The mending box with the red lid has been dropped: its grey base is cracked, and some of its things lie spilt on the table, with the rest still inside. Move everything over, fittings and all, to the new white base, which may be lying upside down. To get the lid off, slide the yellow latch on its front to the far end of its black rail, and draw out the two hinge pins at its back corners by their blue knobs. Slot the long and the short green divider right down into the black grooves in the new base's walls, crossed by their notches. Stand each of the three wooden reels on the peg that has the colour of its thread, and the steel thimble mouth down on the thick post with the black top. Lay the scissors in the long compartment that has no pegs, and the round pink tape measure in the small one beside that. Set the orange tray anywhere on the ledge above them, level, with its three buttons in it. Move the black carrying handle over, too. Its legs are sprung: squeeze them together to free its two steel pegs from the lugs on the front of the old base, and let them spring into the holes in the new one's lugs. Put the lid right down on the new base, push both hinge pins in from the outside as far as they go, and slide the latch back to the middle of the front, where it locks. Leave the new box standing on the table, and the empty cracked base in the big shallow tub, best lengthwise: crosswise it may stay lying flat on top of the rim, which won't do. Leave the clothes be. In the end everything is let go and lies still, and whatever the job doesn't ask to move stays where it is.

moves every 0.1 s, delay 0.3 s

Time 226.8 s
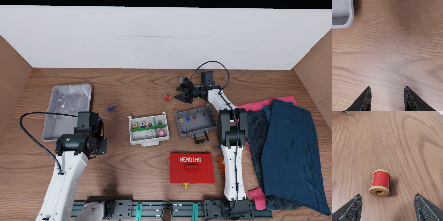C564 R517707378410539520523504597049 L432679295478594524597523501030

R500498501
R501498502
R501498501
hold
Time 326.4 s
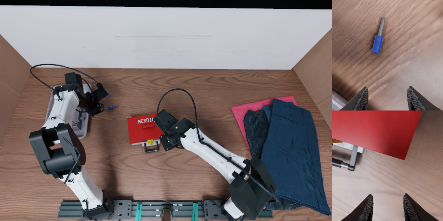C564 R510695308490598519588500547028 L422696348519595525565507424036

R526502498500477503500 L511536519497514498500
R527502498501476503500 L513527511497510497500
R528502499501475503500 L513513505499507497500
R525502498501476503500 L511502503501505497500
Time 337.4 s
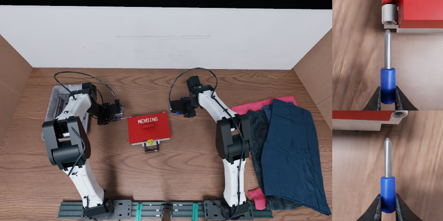C564 R521711349458590506485487598012 L439709339541591505513500401012

R494494504
R496496503
R498497503
R499498502
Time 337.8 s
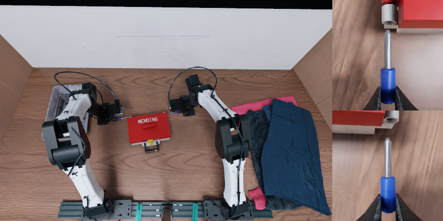C564 R519710351457590507484485598012 L439709339541591505513500401012

hold
hold
hold
R498500500 L501502499
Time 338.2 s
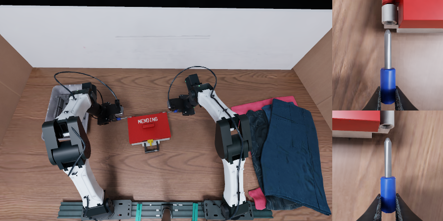C564 R519709351456589508484484597012 L439709339541591505513500401012

R496500499 L503504499499501500500
R495500499501499500490 L503504498
R494500499 L502504499
R495500499501498500490 L502504499
R495500498 L502504499
R495500499 L502504499
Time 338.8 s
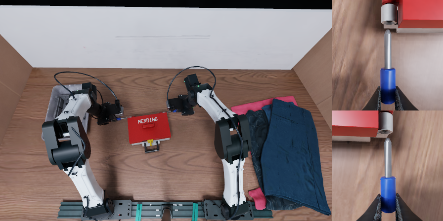C564 R517709351455589508483483597012 L439709339541591505513499401012

R495500499501498500490 L502504499
R496500499 L502503499
R496500499 L502503499
R496500499 L501503499
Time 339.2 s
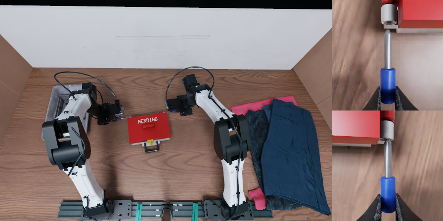C564 R516709351455589508482482597012 L439709339541591505513499401012

R496500499 L501503500
R496500499 L500503499
R497500499 L500503500
R498500498 L500503500
R498500499 L500503500
R498500499 L500503500
R498500499 L500503500
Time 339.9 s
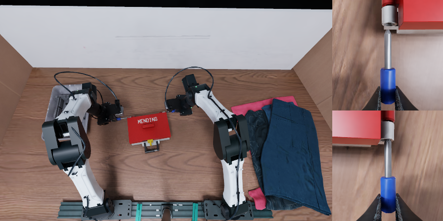C564 R515709351456589509482481597012 L439709339541591505513499401012

L500502500
hold
hold
hold
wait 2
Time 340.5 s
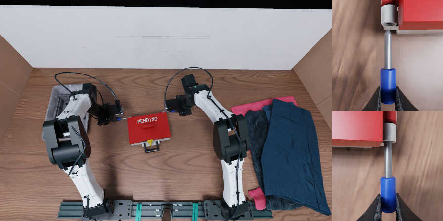C564 R515709351456589508481482596012 L439710338541591504513499401012

L502500501
L504500501
L505500501500501500500
L507501501500502500500
L507500501
L507500501500502500500
L505500501
L503499501
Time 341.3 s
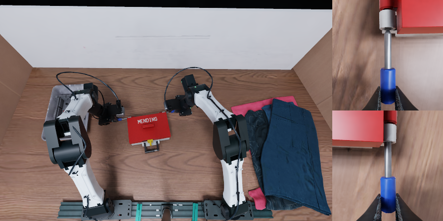C564 R515709351456589508481481596012 L440710338541591503512498401012

L502499501
L502499502
L502499502
L502499502
L502499502
L501499501
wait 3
R497500499 L504499501
R492500499500501500490 L508499502501499500500
R489501498 L511500501
R485501497499502501490 L511500500501497500500
